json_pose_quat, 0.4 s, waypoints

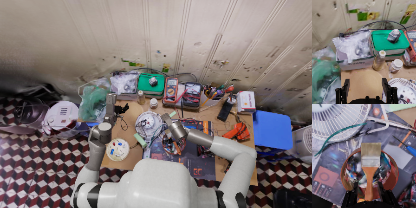R 305 -87 102, 1 2 -100, 49 -87 -1, 42. L 466 234 267, 80 -12 -58, -14 -99 1, 70. Camera 49 4 1308, 38 2 -92, 5 -100 0
{"right": {"position": [0.305, -0.087, 0.102], "rotation": [0.006, -0.967, -0.253, -0.008], "gripper": 0.042}, "left": {"position": [0.466, 0.234, 0.267], "rotation": [0.035, 0.888, -0.062, 0.455], "gripper": 0.070}}

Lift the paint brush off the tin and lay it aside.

{"right": {"position": [0.305, -0.084, 0.099], "rotation": [0.001, -0.966, -0.259, -0.002]}}
